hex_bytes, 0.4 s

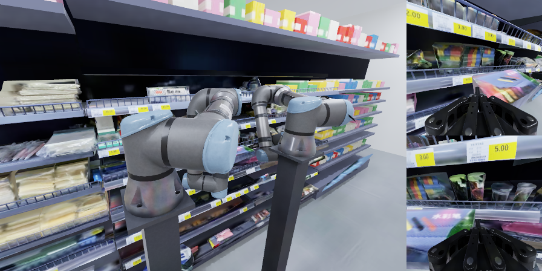R 349 484 1176, -56 50 66, 78 6 62, 0. L 79 478 977, -3 34 94, 98 -19 10, 0. Camera 732, 0 31 95, 100 0 0

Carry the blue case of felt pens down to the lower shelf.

73C7F0878800800800FFD7307B1846800800800FEC
